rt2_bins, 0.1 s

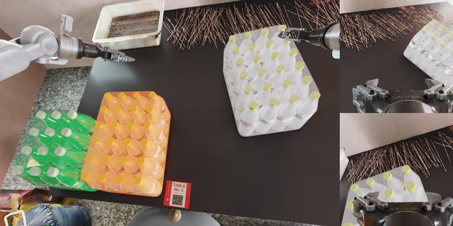R 745 -461 270, 70 26 -67, 3 -94 -34, 101. L 669 124 309, 35 -66 -67, -64 -69 34, 101. Camera 154 -211 858, 43 23 -87, 11 -97 -21

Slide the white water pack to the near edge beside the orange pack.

0 130 129 121 130 127 128 0 128 128 128 128 128 128 0
